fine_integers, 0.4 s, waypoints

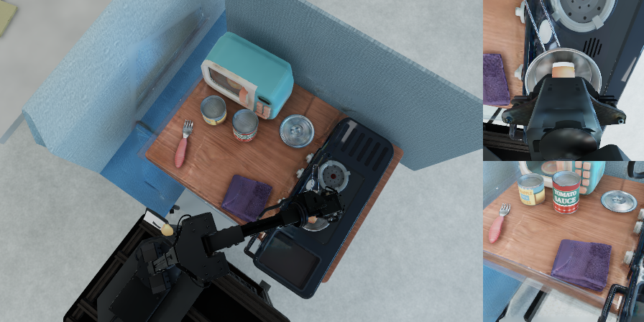R 316 -219 84, 0 -1 -100, 23 -97 1, 26. Camera 181 -106 911, 16 12 -98, 58 -81 0
31645,-21860,8435,31114,3606,-93,2643

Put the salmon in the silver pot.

31659,-21808,7494,31126,3666,-57,1520
